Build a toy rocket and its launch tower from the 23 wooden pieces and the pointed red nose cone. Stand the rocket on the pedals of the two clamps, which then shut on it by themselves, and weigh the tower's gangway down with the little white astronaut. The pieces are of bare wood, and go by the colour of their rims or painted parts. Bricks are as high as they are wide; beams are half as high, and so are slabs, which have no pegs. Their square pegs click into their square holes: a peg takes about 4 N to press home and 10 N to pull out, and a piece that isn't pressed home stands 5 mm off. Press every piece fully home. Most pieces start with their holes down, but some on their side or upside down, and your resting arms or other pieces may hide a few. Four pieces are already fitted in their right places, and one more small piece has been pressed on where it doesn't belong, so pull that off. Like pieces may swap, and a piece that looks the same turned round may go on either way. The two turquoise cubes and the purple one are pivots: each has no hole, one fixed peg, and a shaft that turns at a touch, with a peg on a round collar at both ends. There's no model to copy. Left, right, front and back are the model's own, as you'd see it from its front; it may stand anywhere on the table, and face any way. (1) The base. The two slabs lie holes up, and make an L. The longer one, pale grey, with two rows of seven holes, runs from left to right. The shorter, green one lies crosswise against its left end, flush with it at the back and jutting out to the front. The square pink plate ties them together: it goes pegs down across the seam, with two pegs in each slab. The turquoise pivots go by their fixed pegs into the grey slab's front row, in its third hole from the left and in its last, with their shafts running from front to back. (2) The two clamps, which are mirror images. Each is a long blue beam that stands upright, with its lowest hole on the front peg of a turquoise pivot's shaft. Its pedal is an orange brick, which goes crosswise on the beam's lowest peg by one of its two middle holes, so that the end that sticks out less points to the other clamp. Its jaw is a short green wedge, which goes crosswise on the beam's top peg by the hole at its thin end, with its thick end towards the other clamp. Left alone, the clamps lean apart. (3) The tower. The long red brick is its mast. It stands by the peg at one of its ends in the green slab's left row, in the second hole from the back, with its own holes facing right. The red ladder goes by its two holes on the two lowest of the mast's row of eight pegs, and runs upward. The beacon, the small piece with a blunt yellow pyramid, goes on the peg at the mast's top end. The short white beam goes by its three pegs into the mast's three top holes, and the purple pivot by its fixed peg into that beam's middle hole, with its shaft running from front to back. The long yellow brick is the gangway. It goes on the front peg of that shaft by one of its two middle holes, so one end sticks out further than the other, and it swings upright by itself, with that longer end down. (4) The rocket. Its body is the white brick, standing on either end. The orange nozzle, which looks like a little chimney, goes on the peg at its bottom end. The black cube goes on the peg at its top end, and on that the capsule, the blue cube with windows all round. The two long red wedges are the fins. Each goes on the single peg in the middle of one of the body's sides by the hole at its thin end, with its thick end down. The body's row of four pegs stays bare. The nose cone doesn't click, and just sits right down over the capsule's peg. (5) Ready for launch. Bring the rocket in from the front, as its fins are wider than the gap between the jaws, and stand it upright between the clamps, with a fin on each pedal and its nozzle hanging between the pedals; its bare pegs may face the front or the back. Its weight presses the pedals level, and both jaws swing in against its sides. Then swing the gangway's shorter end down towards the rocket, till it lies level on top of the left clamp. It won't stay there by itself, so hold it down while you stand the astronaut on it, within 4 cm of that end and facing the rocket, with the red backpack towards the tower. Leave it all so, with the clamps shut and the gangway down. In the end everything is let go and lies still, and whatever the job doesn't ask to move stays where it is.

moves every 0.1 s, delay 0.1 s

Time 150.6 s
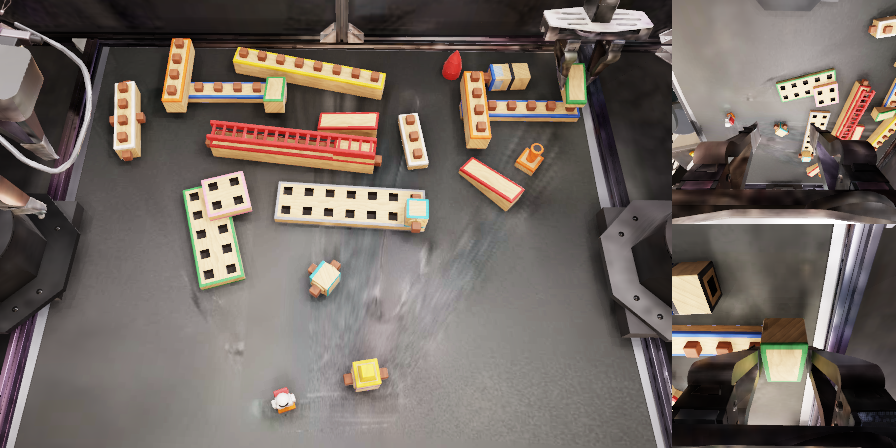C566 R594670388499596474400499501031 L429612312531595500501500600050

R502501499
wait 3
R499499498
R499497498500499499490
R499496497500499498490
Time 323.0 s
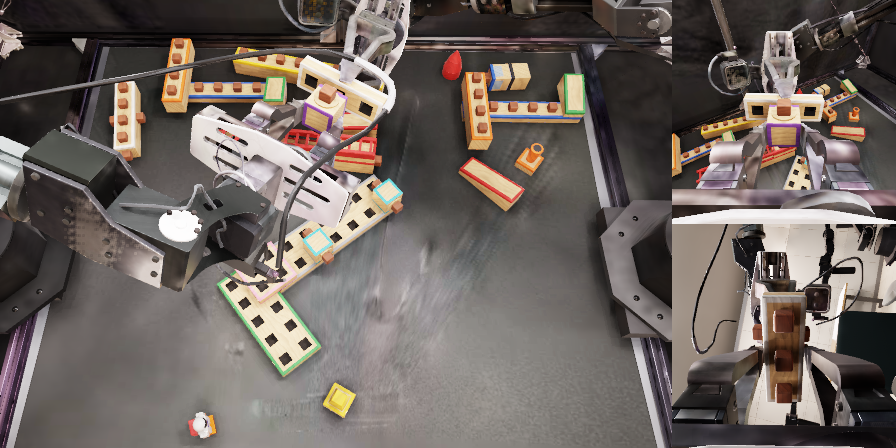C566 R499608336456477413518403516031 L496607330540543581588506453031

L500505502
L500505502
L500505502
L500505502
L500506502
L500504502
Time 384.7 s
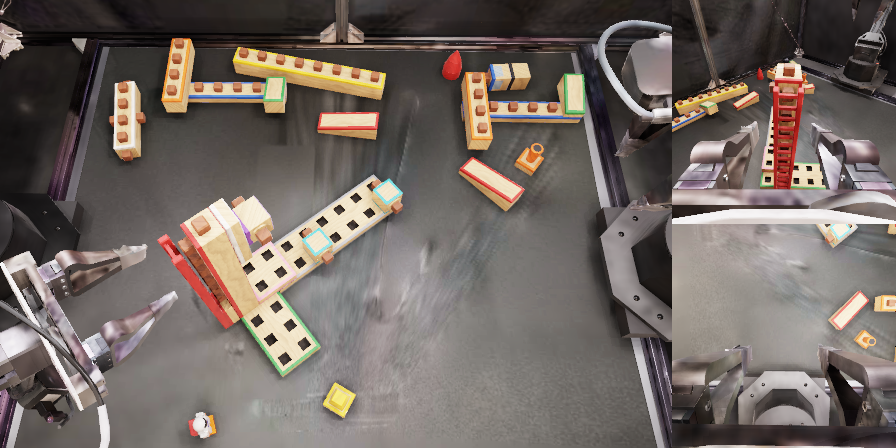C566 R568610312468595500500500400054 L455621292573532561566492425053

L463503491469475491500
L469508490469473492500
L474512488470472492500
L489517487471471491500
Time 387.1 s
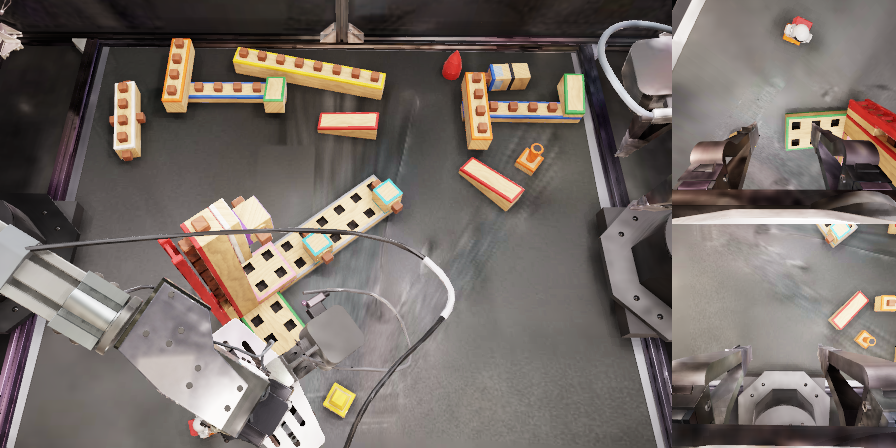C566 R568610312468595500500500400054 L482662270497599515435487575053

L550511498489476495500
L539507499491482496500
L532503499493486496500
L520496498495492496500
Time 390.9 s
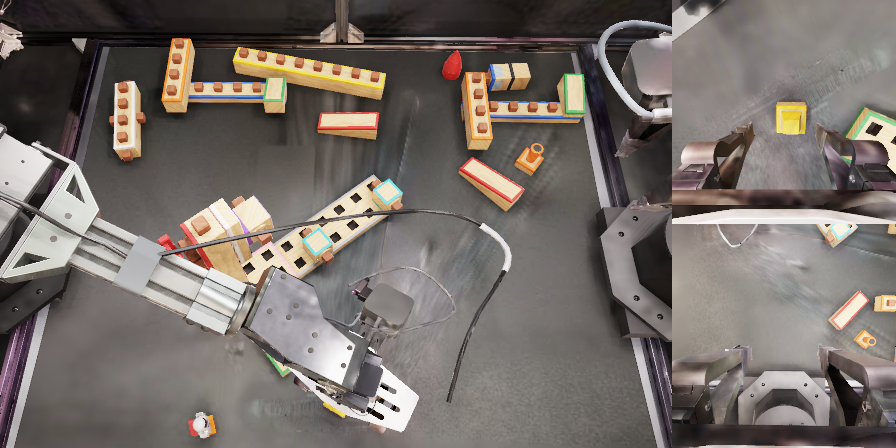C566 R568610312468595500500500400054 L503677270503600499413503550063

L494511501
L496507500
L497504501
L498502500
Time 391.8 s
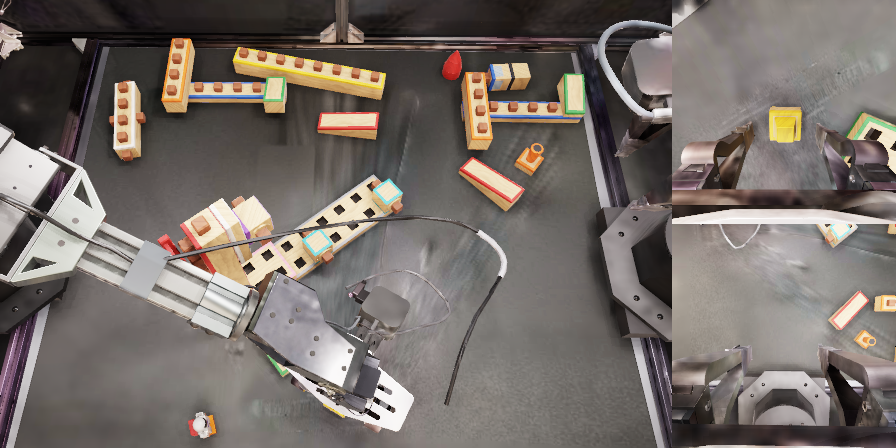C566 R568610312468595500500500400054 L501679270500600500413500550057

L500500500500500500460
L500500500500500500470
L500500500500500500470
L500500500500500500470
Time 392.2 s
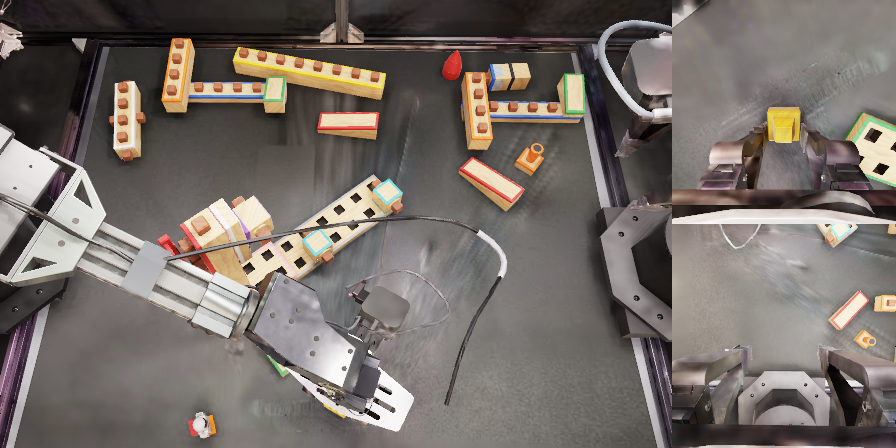C566 R568610312468595500500500400054 L501680270500600500413500550031

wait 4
L501488500
L501477500
L502456498
L506437499
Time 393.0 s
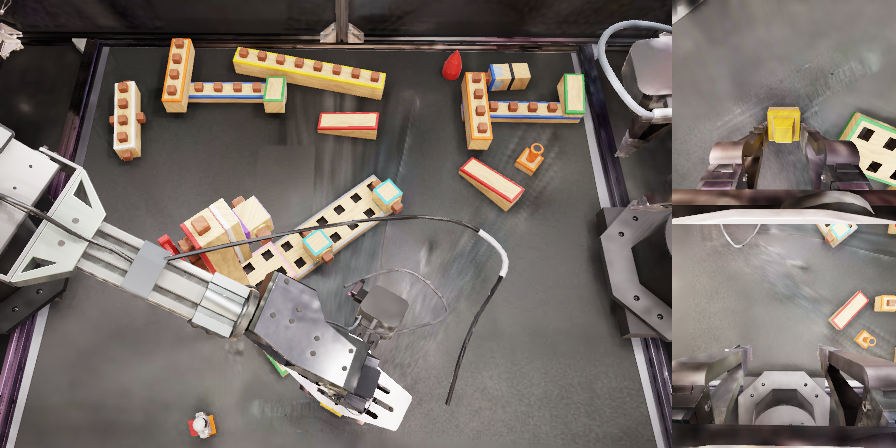C566 R568610312468595500500500400054 L500678271497600501413497550031

L505420502499495496490
L502414507499490496490
L498413516499482496490
L494415524499477497490
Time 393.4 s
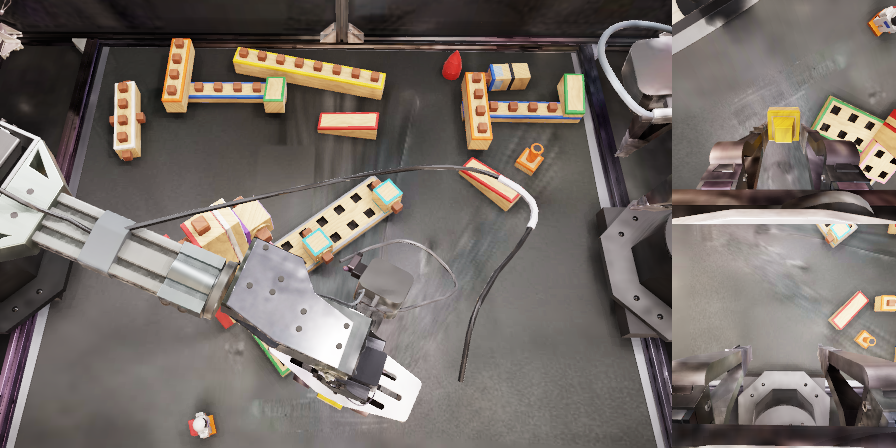C566 R568610312468595500500500400054 L499656271497600501410497543031

L489416530499473497490
L484419532500471497490
L478421532500470497490
L475423532500470497490
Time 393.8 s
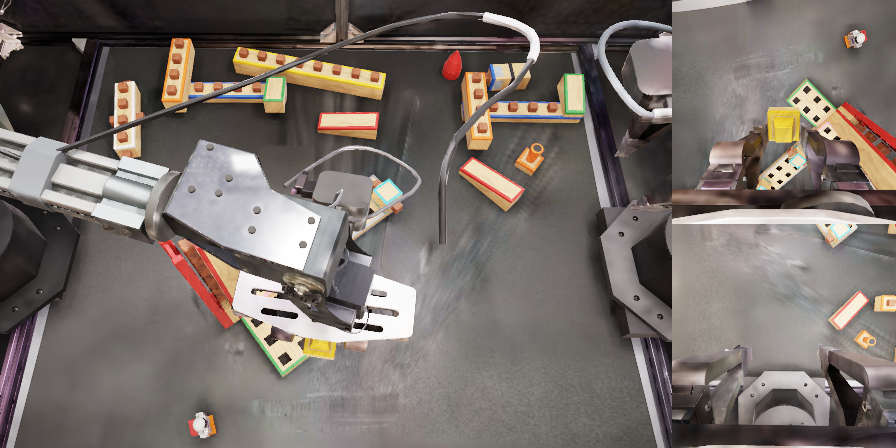C566 R568610312468595500500500400054 L494630281497600500401497511031

L468428532500469497490
L462433533500467497490
L455449533500466497490
L450466533500466498490
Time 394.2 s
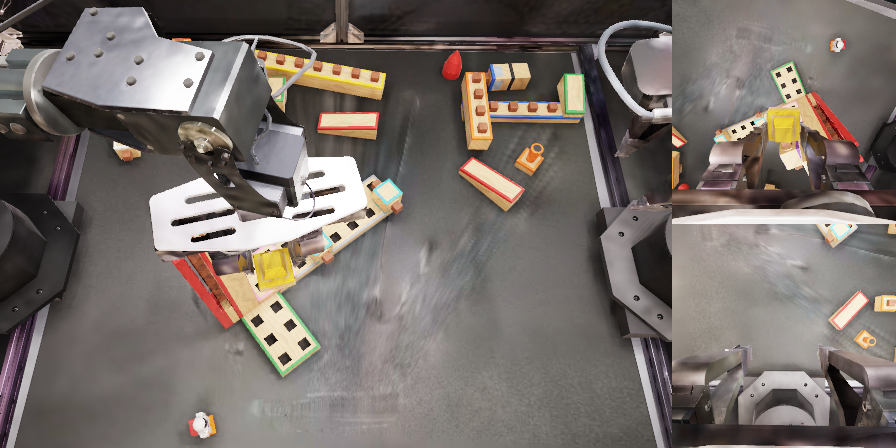C566 R568610312468595500500500400054 L483608292499600500404499472030

L457490526500473499490
L466508519500480500490
L478517512500487501490
L485518508500491501490
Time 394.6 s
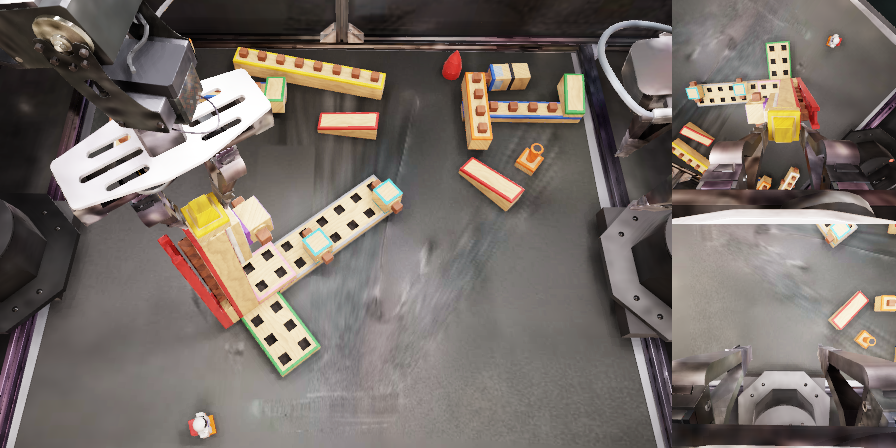C566 R568610312468595500500500400054 L469604300500600500417500444031

L492512506500495500490
L497506503
L499502503
L499501502
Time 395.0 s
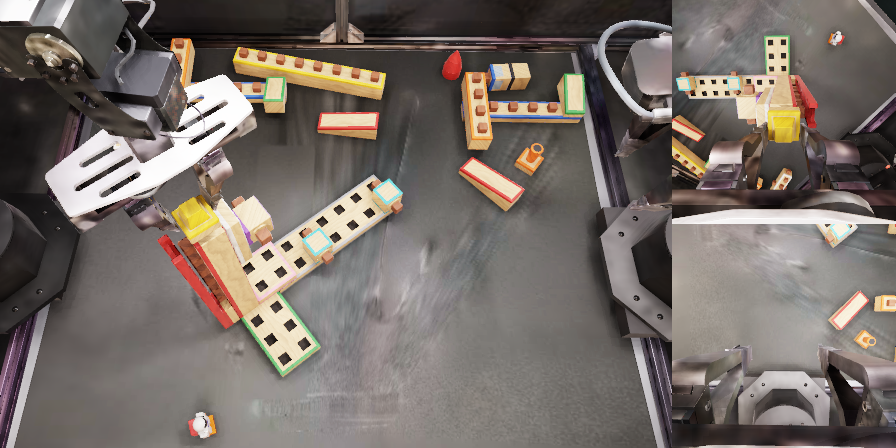C566 R568610312468595500500500400054 L466608301501600500420500440031

L499501502
L499500503
hold
hold
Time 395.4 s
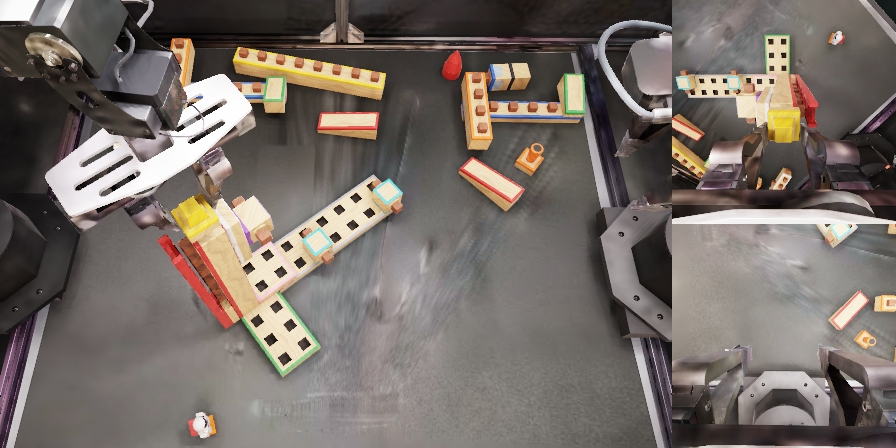C566 R568610312468595500500500400054 L466608302501600500421500439031

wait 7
L499501500
L499503499
hold
L500502500
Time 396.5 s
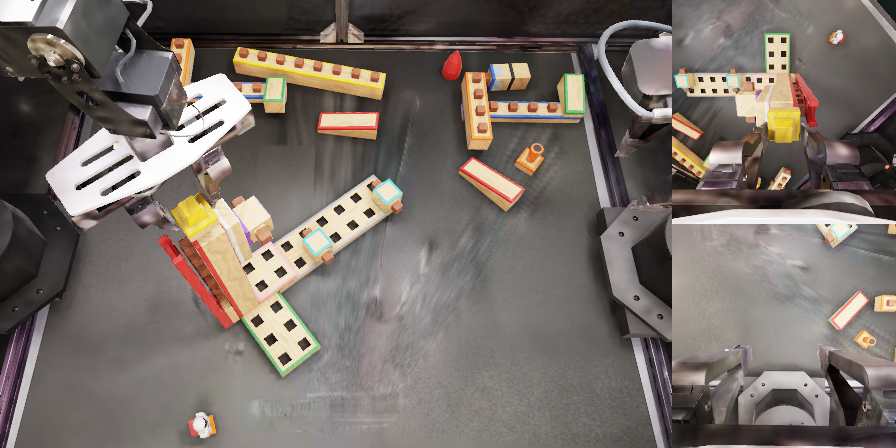C566 R568610312468595500500500400054 L466608302500600500421500439031

L500502501
L500502500
L500502500
hold
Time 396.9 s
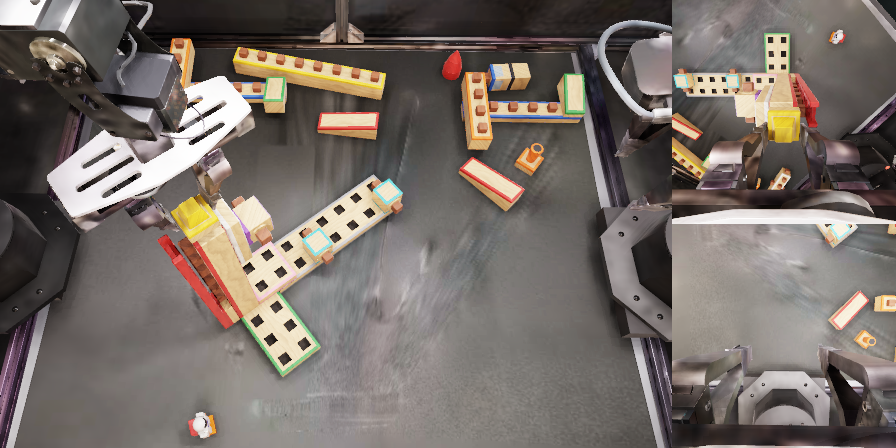C566 R568610312468595500500500400054 L466609302500600500421500439031

L501502500
L500502500
L500502500
L501502500
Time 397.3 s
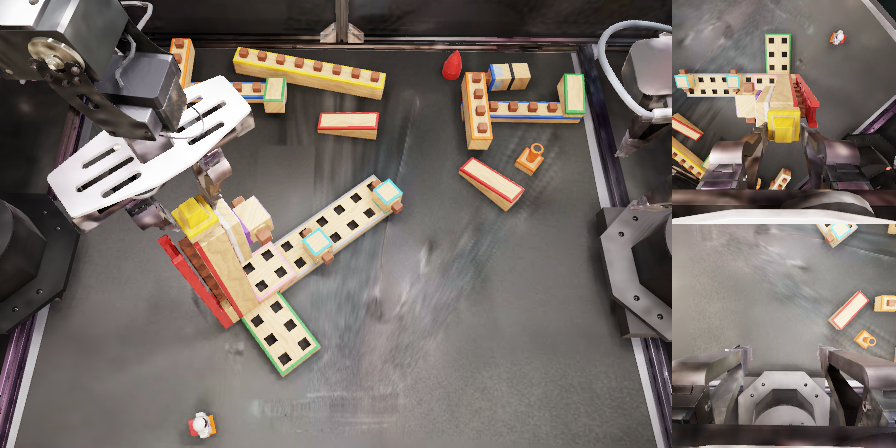C566 R568610312468595500500500400054 L466609302501600500421501439031

L500503500
L500503500
L500502500
L500501500
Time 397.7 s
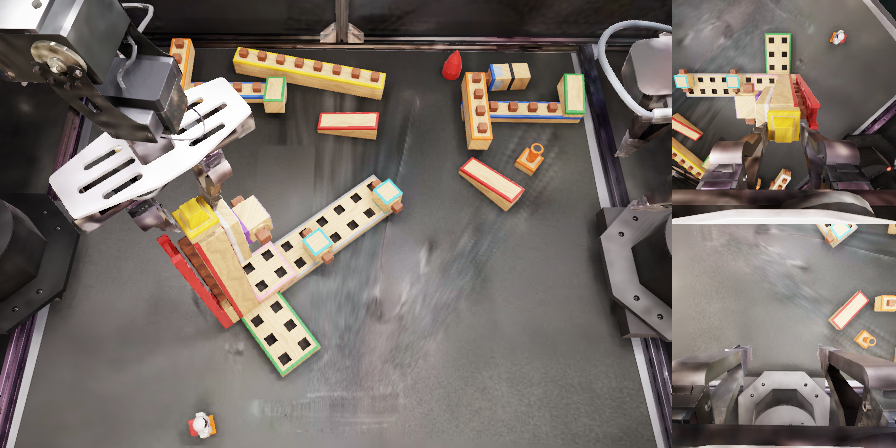C566 R568610312468595500500500400054 L466610302501600500421501439031

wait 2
L500502500
L500502499
L500503499
L500503499
hold
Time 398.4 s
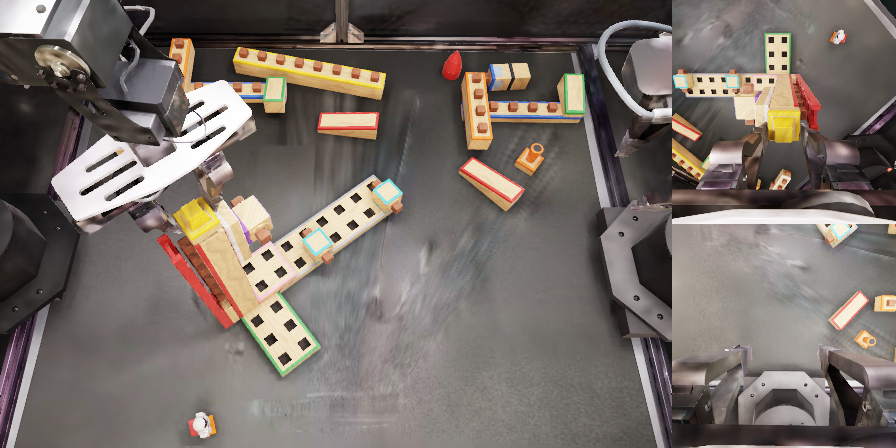C566 R568610312468595500500500400054 L466610302501600500421501439031

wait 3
L500502500
L500503500
L500505500500500501490
L500505500
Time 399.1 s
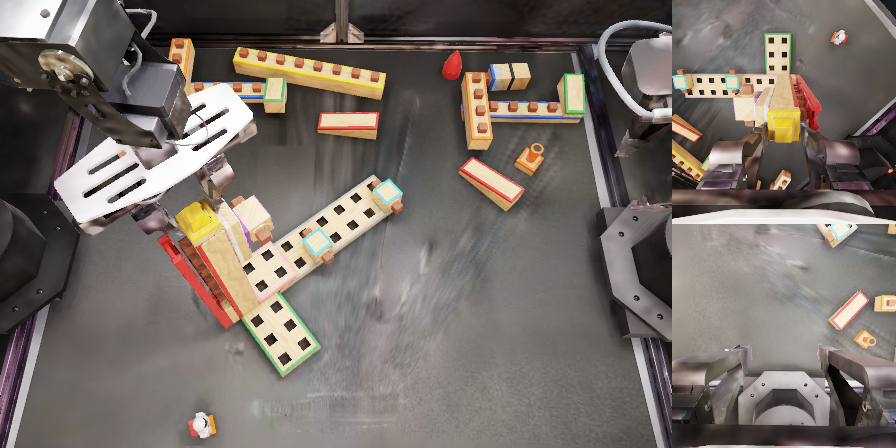C566 R568610312468595500500500400054 L466611302501600500421500439031

L499506500500500502490
L499507500
L499508500
L499508500
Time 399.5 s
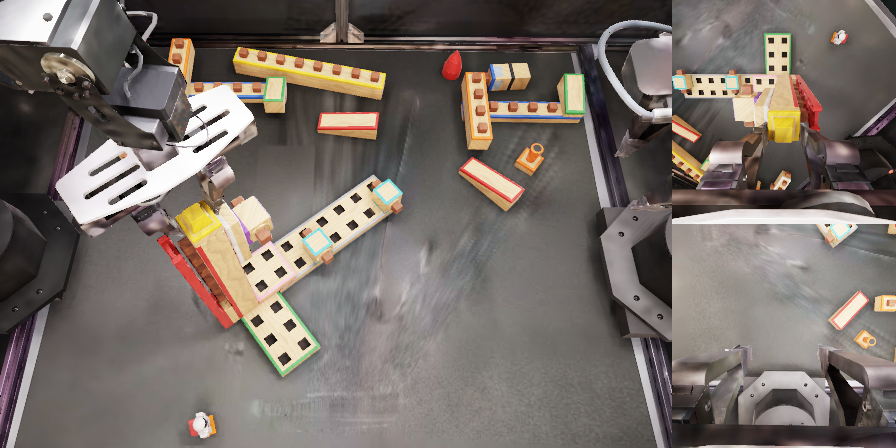C566 R568610312468595500500500400054 L466612302501600500421501439031

L499510500500500504490
L499510500500500504490
L500500500500500500490
hold
L500502499
L500502500
hold
L500501500
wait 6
R488502497498497500500 L500501499500500500520
R475502495495494502500 L500500500500500500520
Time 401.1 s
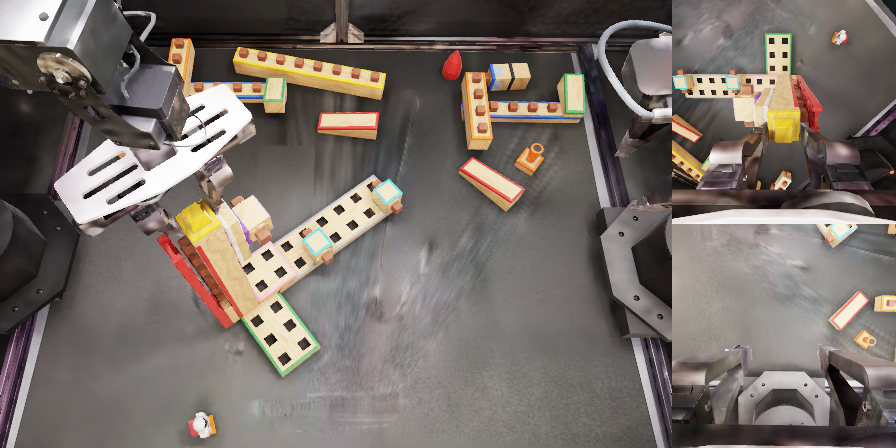C566 R568610311468595500501500400054 L466612302501600500421501439032

R456504495492492504500 L500500499500500500517
R443504498491492506500
R431506505490492509500 L501487500
R425507511489494512500 L500476500500502499500
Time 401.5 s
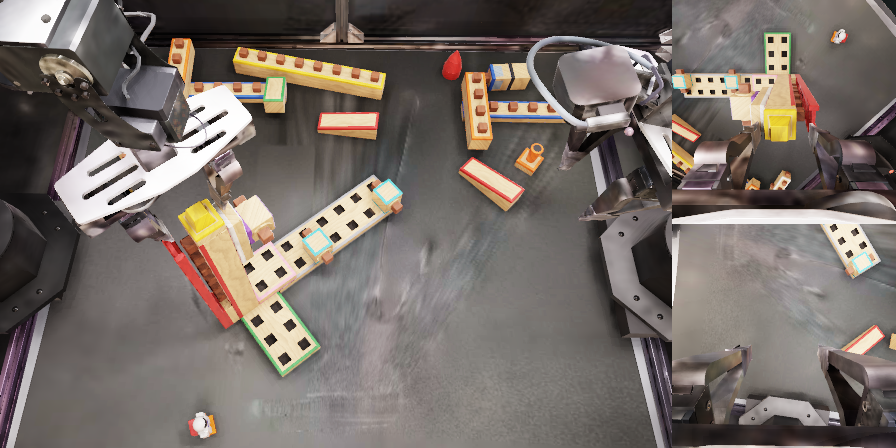C566 R553613310466593487513492401054 L465612302500600500421500439049

R424510524489498514500 L495463502500511497500
R427513531490500514500 L490457504500520495500
R433515542493503515500 L483463505500531493500
R438516548495506515500 L479471508501537491500
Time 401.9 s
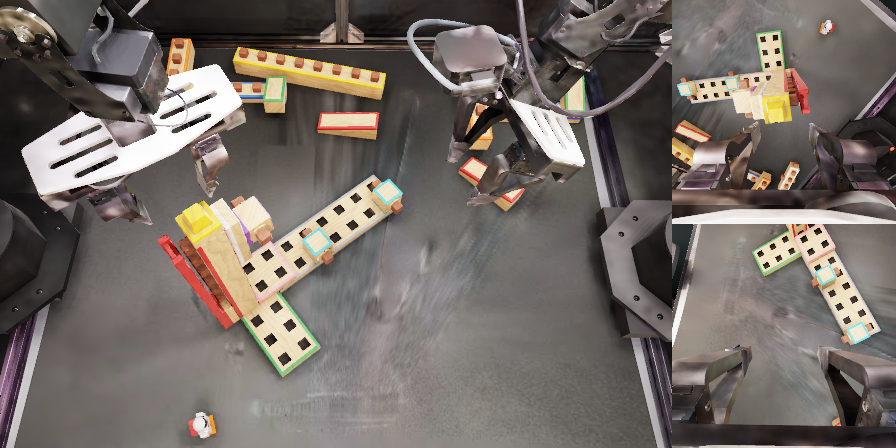C566 R528619318454585475521483404054 L463603303500600500411500454049

R445518557497508514500 L476478508502539491500
R451519561499510514500 L474484509503539492500
R461522566501511512500 L475488509503539492500
R467523569502513511500 L475490508504539492500
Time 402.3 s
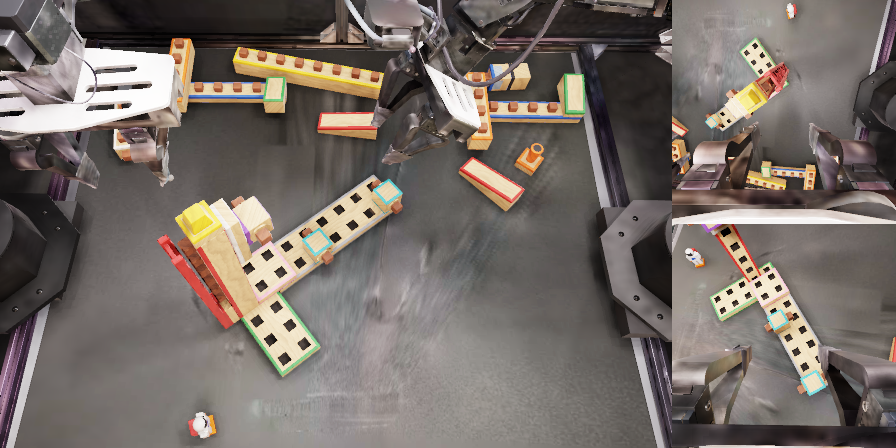C566 R509629337440577477516483403054 L454597305508600499400508504049

R475526572503514509500 L476495509505539491500
R481527573504514508500 L476500509506539492500
R489529573505514507500 L477507508507539492500
R495530573506515506500 L477512508508539492500
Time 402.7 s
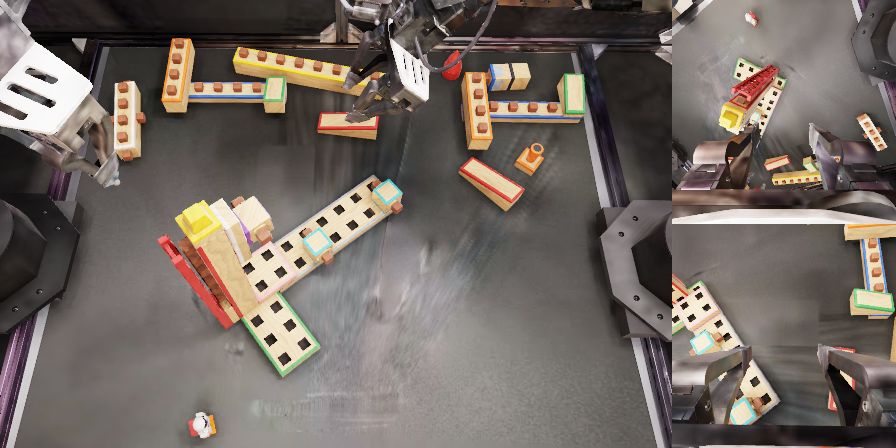C566 R501642361431572489503488401054 L445596307516599499417514554049

R502529569506514504500 L479517508509538492500
R506529565506514502500 L479519507510539492500
R508523555505512501500 L481521505510537493500
R510519548505511501500 L483521504510535493500
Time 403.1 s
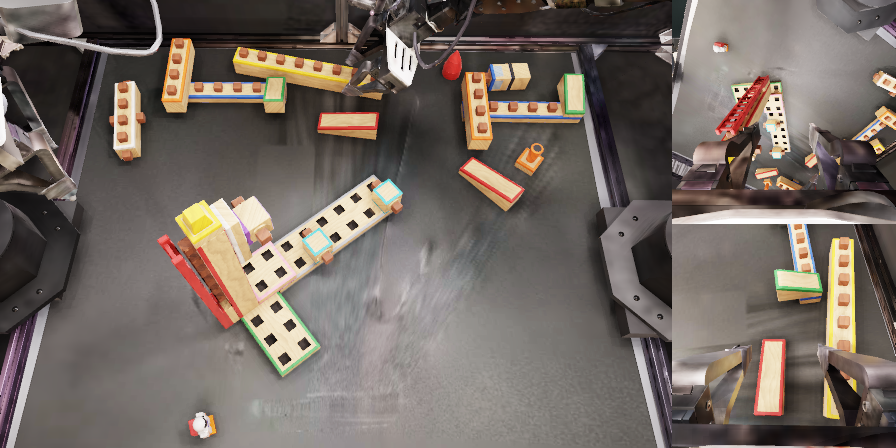C566 R503656383430571505487494401054 L436603309523597499454511588049

R508511536504508501500 L486519503509529494500
R507506528503506501500 L489516502508526494500
R503498517502503502500 L493513501506520495500
R500492510501502503500 L496509501505515496500
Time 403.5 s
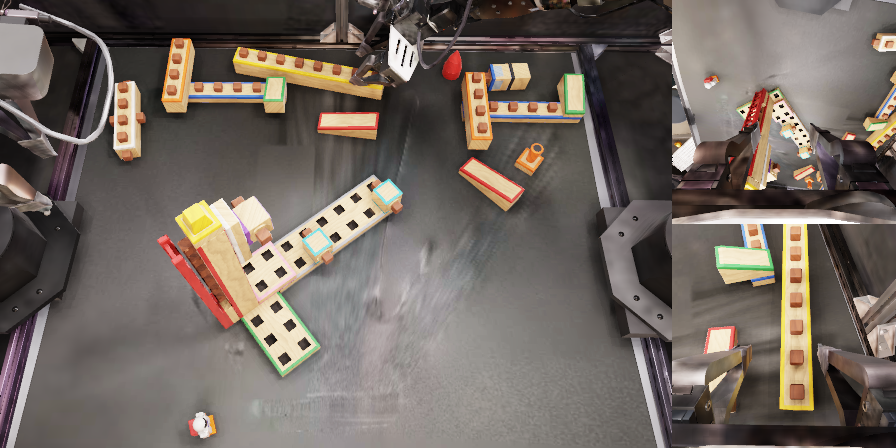C566 R506665394432572513479498402054 L430610311529596500490503599049

R499489506501501503500 L499505500503508498500
R498487505 L501501500501504499500
R499488505 L503499499
R499488505 L503499499
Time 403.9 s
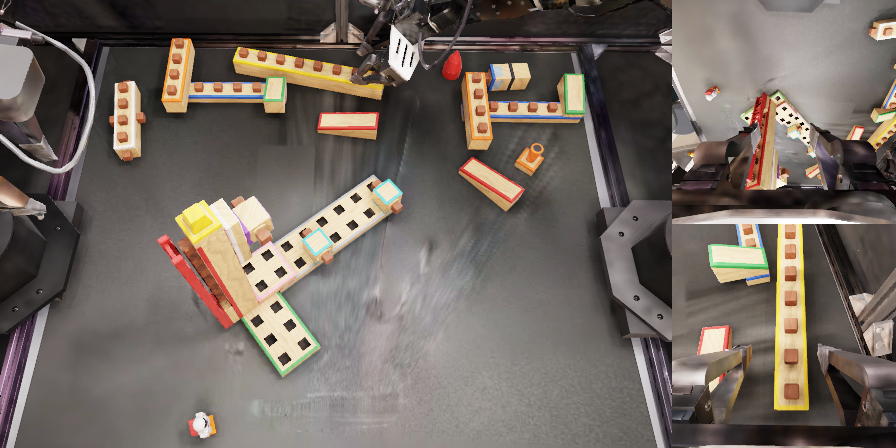C566 R506665395431571514478498402054 L429612311530595500500500600049

R499490504 L503499500
R499490503 L503499500
R499492501 L503499499
R499492500 L502499500
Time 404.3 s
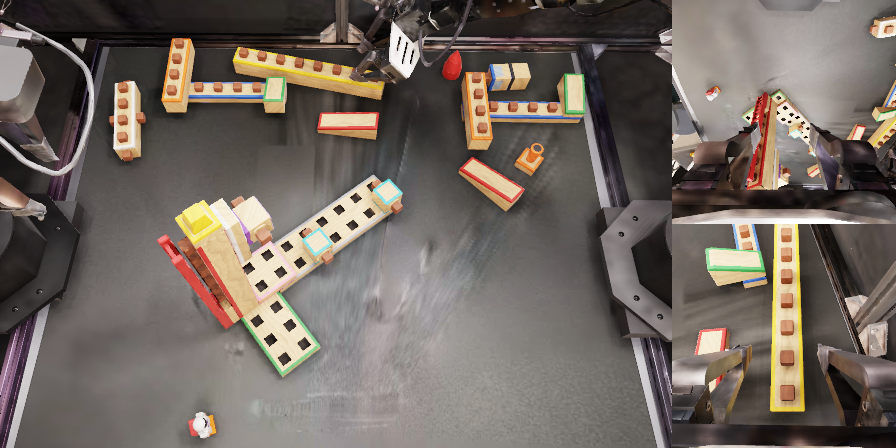C566 R506664396431571514478498403054 L429612311531595499501500600049

R499493501
R500496501
R500497500
R500499501
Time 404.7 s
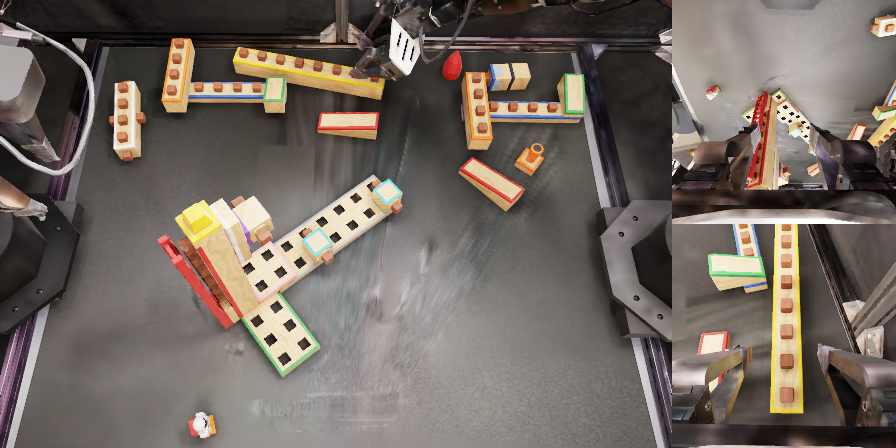C566 R506662396430570515478498402054 L429612311531595499501500600049

hold
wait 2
R492510501
R484520504500501499500
R487522501
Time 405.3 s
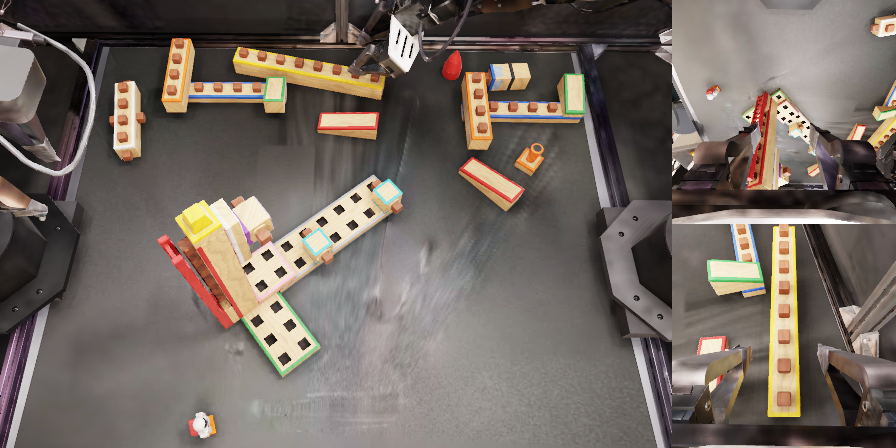C566 R505662397429569516477499403054 L429612311531595499501500600049

R484525497
R482526496
R482527496
R485524497
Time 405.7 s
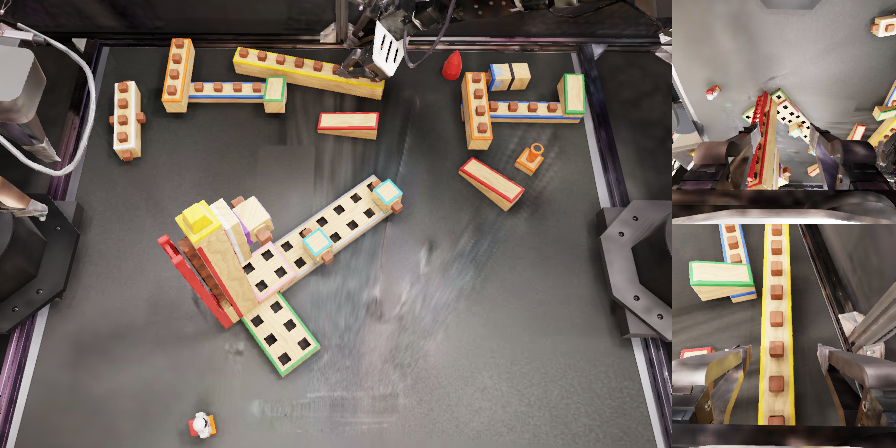C566 R500667399430569517476500403054 L429612311531595499501500600049

R488521496
R490519496
R491517495
R491517494
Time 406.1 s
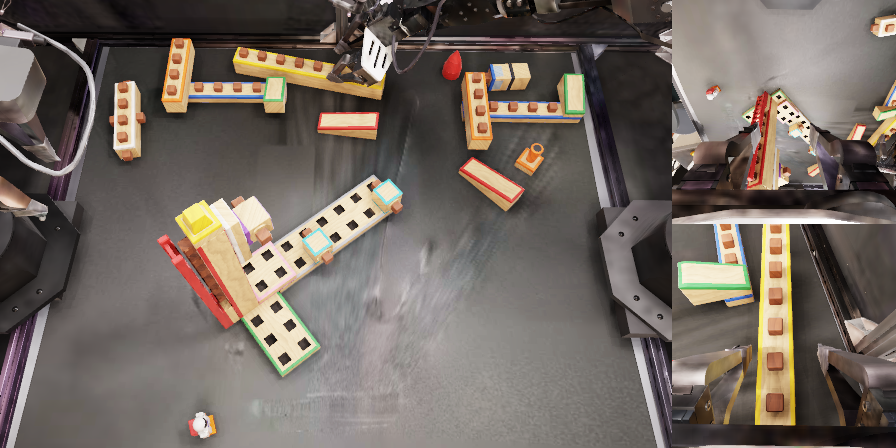C566 R497670400430569517476500403054 L429612311531595499501500600049

R491517494
R491517494
R492516494
R495513494
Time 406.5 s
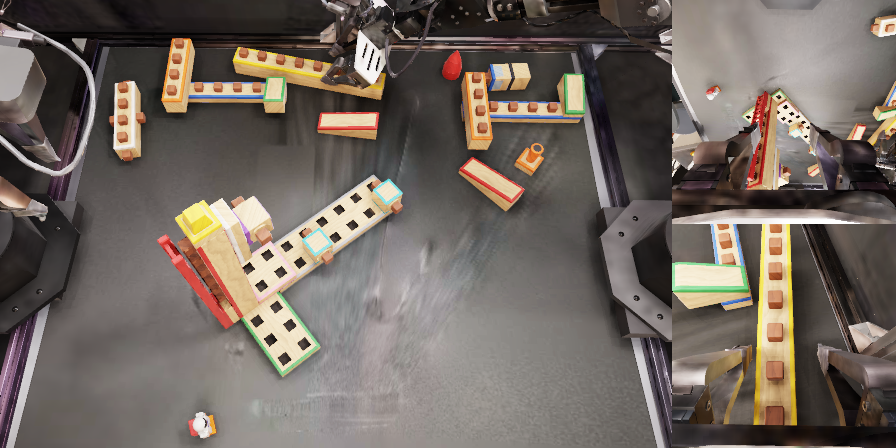C566 R494672401430569517476500403054 L429612311531595499501501600049

R496512493
R498512493
R497512492
R498512493
R498512493
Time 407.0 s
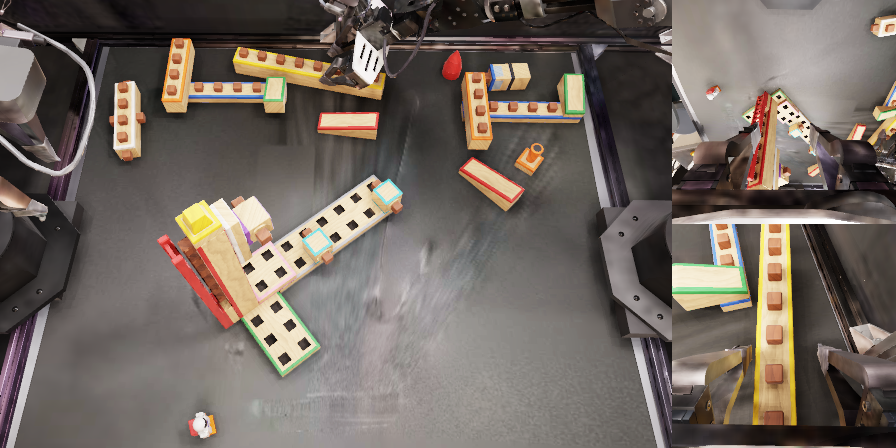C566 R494673401430569517476500403054 L429612311531595499501501600049

R498508494
R498504496
R500503498
hold
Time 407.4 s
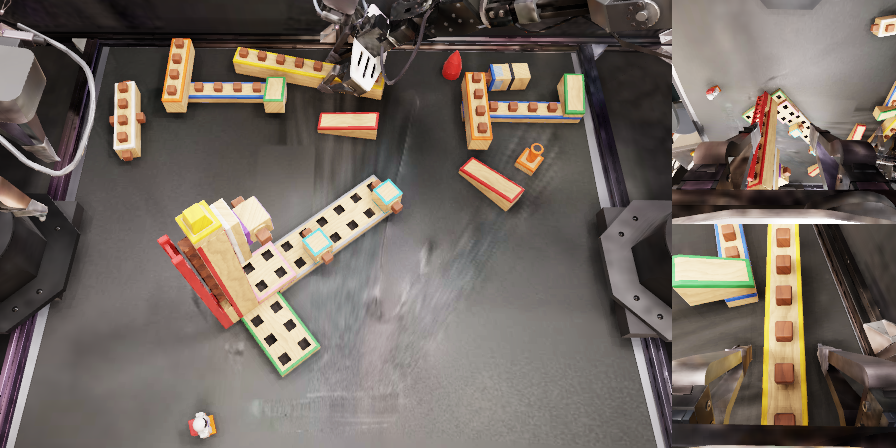C566 R493675399431570516477499403054 L429612311531595499501501600049

hold
hold
R501501500500499500460
R500500500500499500460
R501501500500500500461
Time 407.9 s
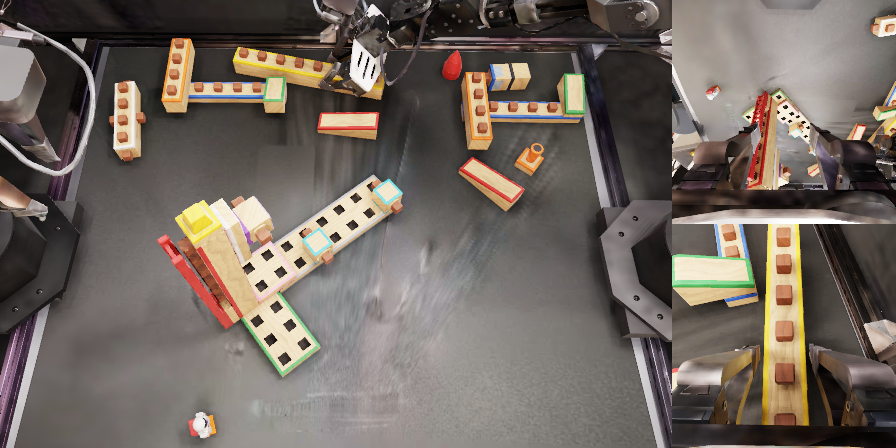C566 R493676399430570515477499403036 L429612311531595499501501600049

R501500501500500500470
R500500500500500500470
R501500501500500500470
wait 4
R500488499 L500503499497495502500
R500475499 L500506497494490505500
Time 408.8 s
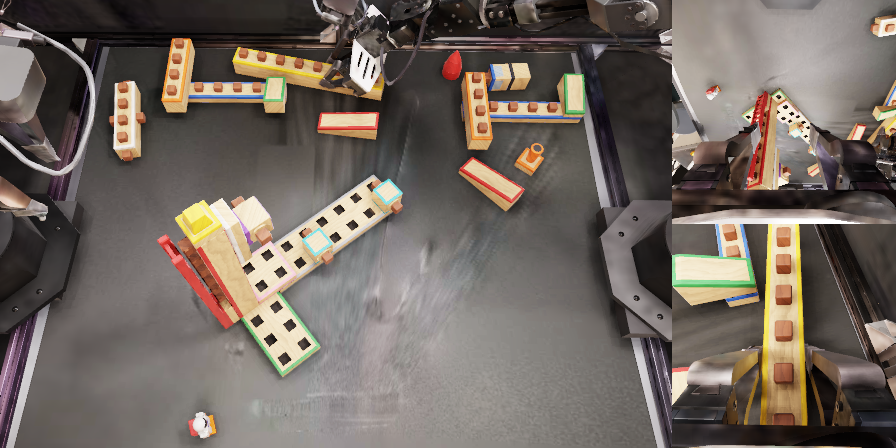C566 R493676399430570515477498403031 L430612311531595499500501600049

R499458488503494499490 L500510495489483510500
R497442478506488499490 L500513493486478513500
R499437457510479498490 L500515491484472516500
R503443438512472496490 L501514490482470517500
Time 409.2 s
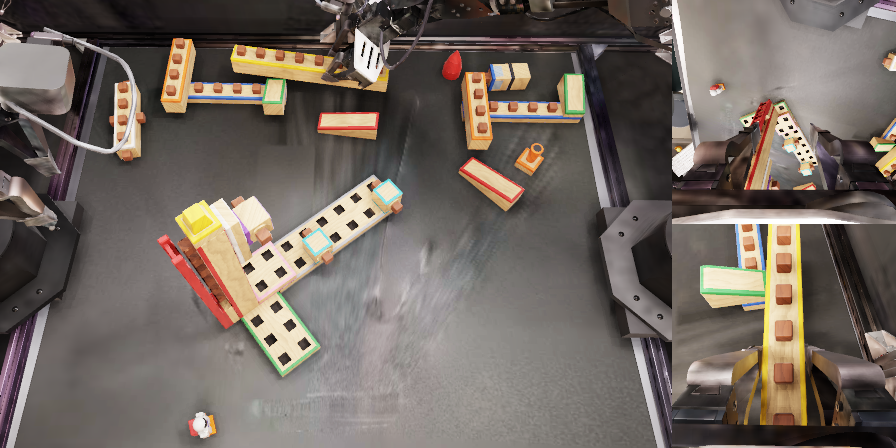C566 R494664393432573509489502401031 L430616308518598491473514595049

R511451428512468493490 L501513489482469519500
R518457426513466492490 L502512490482468520500
R517466427515465491490 L502509490483468520500
R513475426516464490490 L503507490483468520500
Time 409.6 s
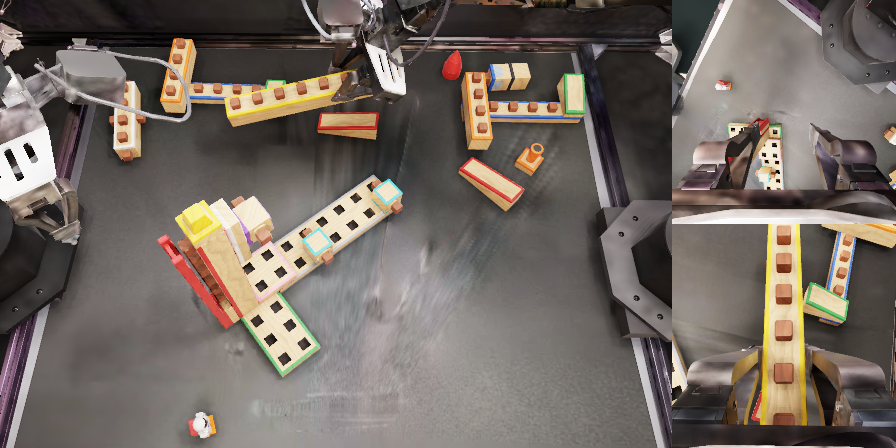C566 R497652370438578495526514404031 L430620305503597476438520576049

R507484424517463488490 L504505490484469521500
R504487424518462488490 L505504492484469522500
R504488431520463489490 L505502492484470523500
R504484437521464490490 L507500493484470523500
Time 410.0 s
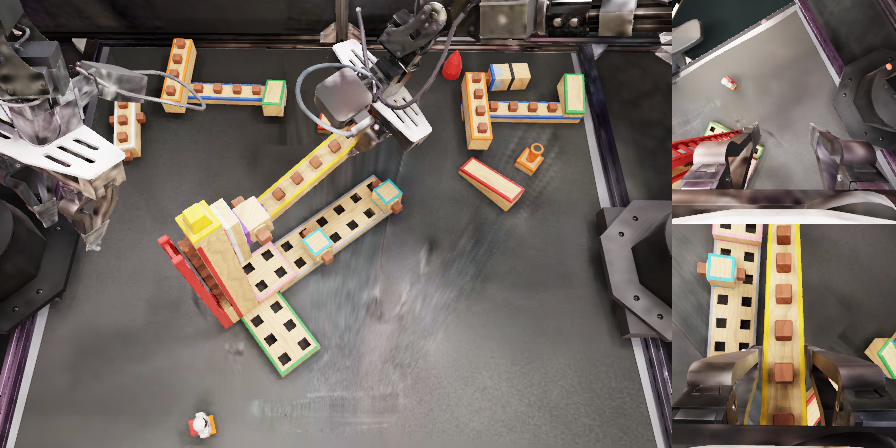C566 R501649344457589486569522431031 L432622302490590457410510542049

R506480445523465491490 L508499494485470524500
R508478448524465492490 L509498496485471525500
R508472454527466494490 L509496497484472525500
R508469457528467496490 L511495499484472526500
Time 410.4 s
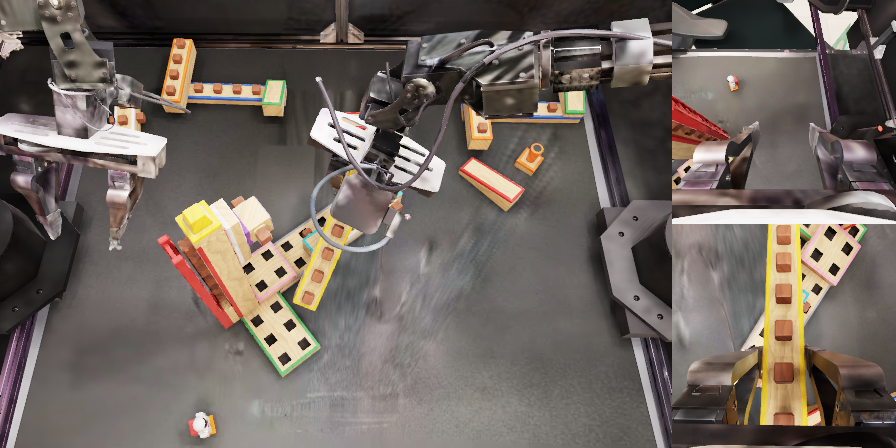C566 R504646324475597496594523474031 L436623301484577438401484506049

R508463460530469497490 L512494501484473527500
R507459463531470499490 L513493503483474527500
R497455466533471501490 L514492506482474527500
R488455466534472503490 L515491508482475528500
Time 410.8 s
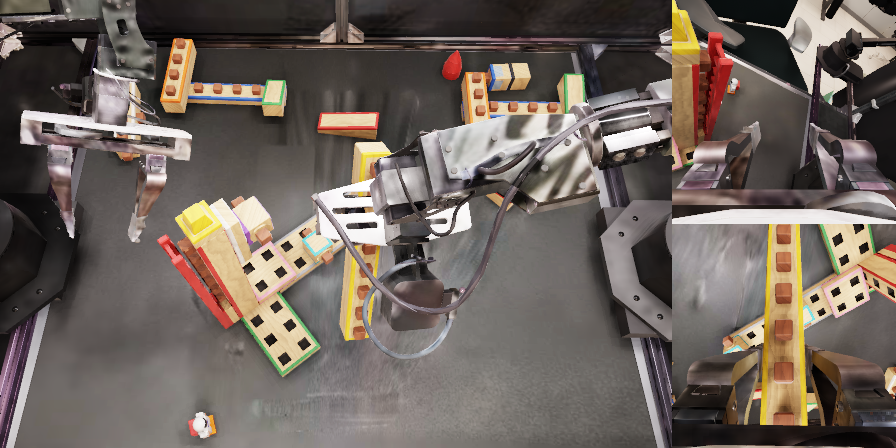C566 R507636309479595522596517521031 L440622301484558420415450480049

R470462467534476505490 L515490511481477529500
R456476466534478505490 L516490513481477529500
R453484476528483506490 L515489516480479529500
R455485486522487506490 L516489519479479529500
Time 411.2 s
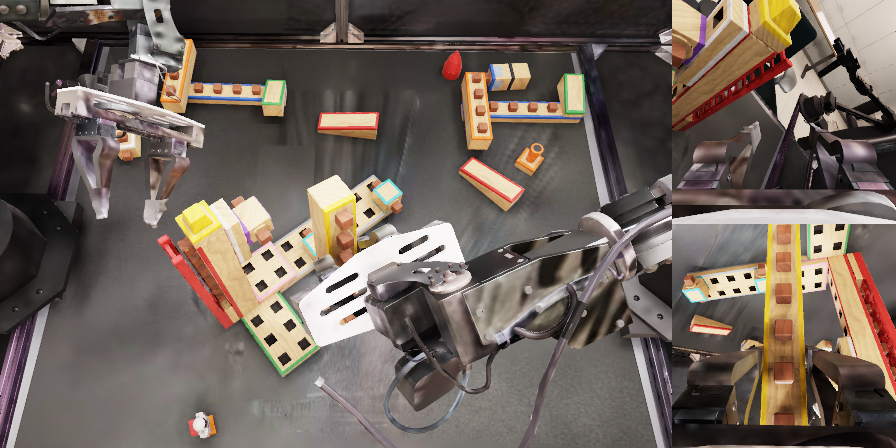C566 R497625297465580548584505554031 L446620306492536407448419473049

R465488503513493505490 L517490524477481529500
R474492514507497503490 L519491527476482529500
R484494514504500502490 L531498525480486523500
R490495511502501502490 L543504523483489517500
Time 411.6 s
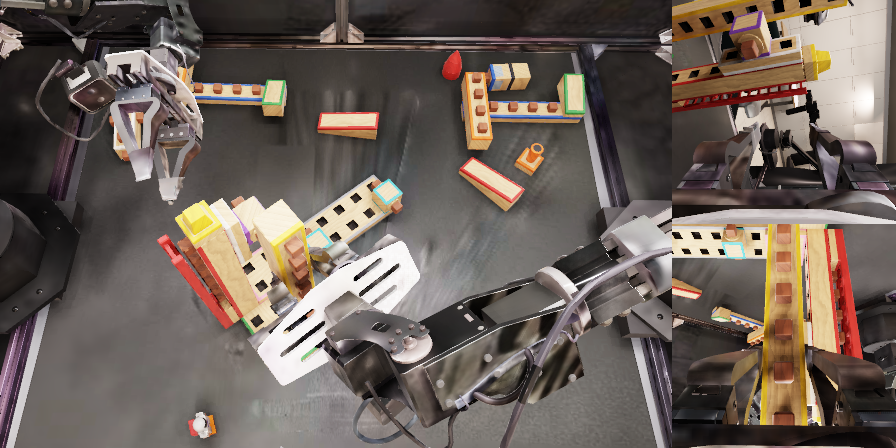C566 R487623296457572555578499562031 L454619314506511401487402489049

R495495507 L545508512489494510500
R496495504 L542509505494496504500
R496495504 L533506497
R497495504 L526504494
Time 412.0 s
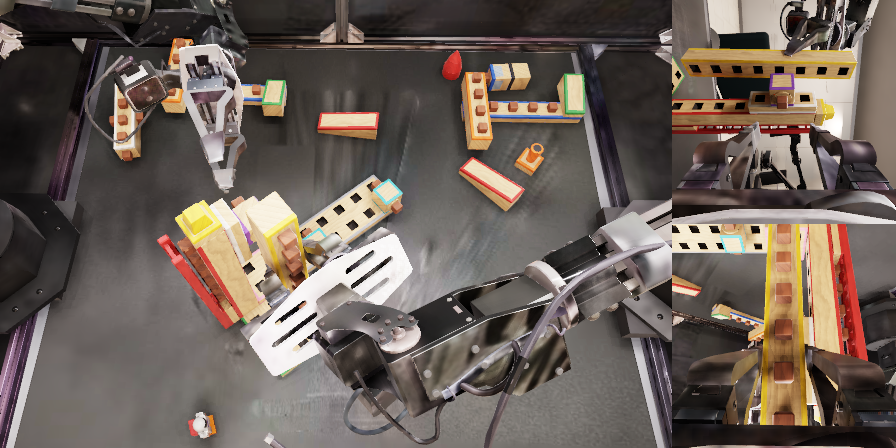C566 R486623297457571556579499561031 L469624320514501401499400499049

R497496504 L515499496
R497497503 L505495496
R498498502 L501493497
L500493497
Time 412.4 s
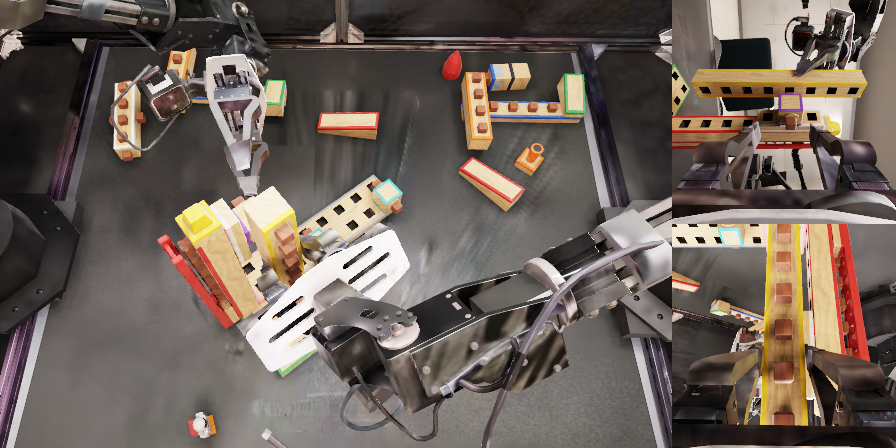C566 R485622298457570556579500561031 L474626319514500401499400500049

L499493497
L499492497
L498493497
L498494497
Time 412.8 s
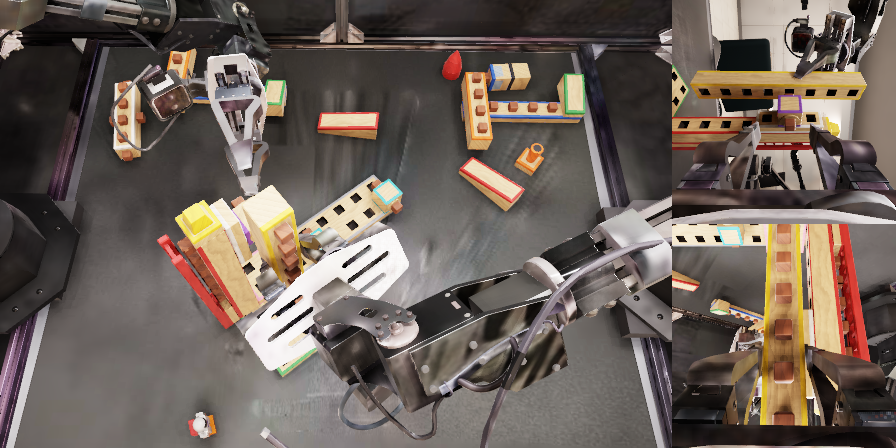C566 R485621298457570556579500561031 L475626319514500401500400500049

L498495499
L498497499
L499499499
hold
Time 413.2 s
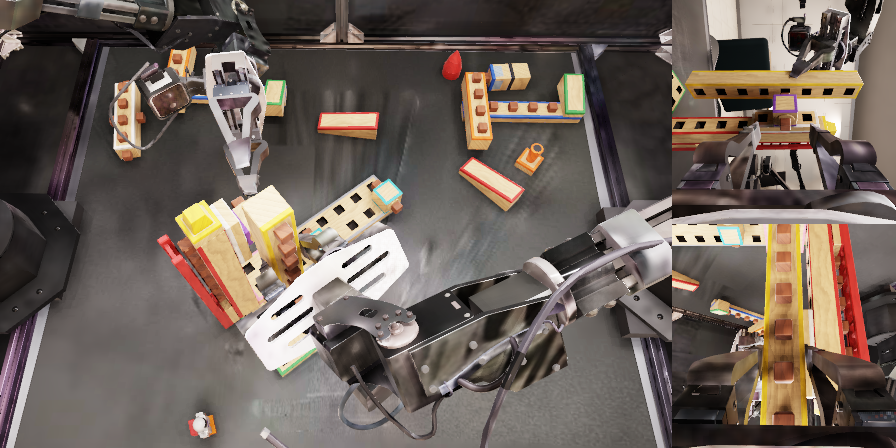C566 R485621298457570556579500561031 L474624319514500401499400500049

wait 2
L501501491
L502501483500500501500
L502500485
L503501486
